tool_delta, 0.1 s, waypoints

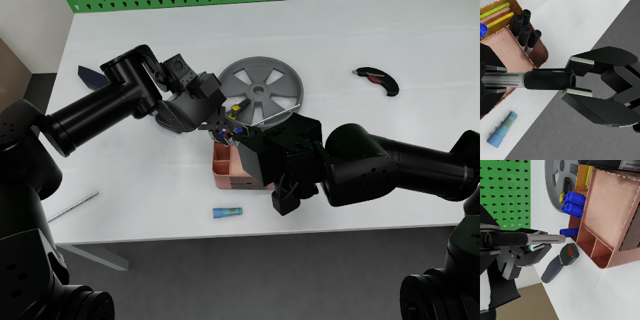R -20 591 365, -50 52 69, -85 -13 -51, 18. L -58 663 402, 56 69 -46, -66 4 -75, 14. Camera 857, -4 89 46, 100 4 0

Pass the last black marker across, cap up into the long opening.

R500500500500500500483 L501501500500500499548
